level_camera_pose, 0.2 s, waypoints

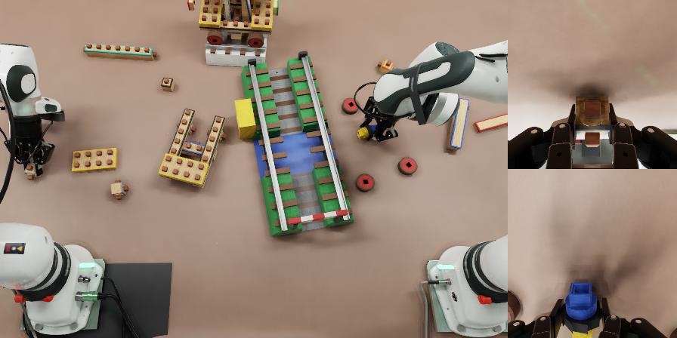R 333 1014 499, -25 96 -8, 31 0 -95, 45. L -653 1018 380, -11 70 -70, 99 -1 -17, 32. Camera 1035, -1 94 35, 100 1 0
R583753375475596492531500405045 L337755345489570430599499483032

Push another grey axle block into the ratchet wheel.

R584753374475597491531499405005 L337755345489570430599499483000
